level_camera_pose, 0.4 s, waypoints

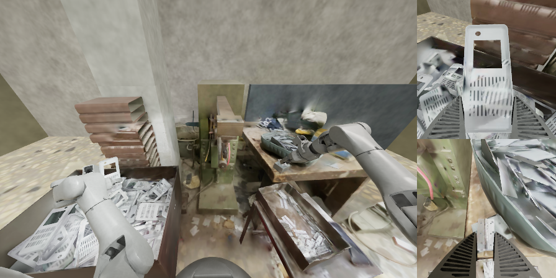R 498 528 601, -3 83 55, 100 0 6, 32. L -566 568 467, -33 69 64, 88 -2 48, 94. Base. Camera 1405, 0 50 86, 100 0 0
R624632400497583555600500506032 L358642367467569564588498548094 B500500500

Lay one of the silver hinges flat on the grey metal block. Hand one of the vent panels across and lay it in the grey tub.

R623637402496583555600500506019 L368638367471566570594505534077
